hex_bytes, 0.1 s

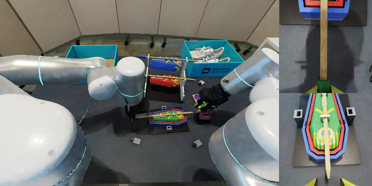R 329 625 374, -42 91 -3, -7 0 100, 29. L -46 662 336, 0 100 0, 10 0 -99, 14. Camera 736, 0 79 61, 100 0 0

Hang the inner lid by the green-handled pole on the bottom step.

7DB7F380E80C73E802A6F8987FF801800800800FFF
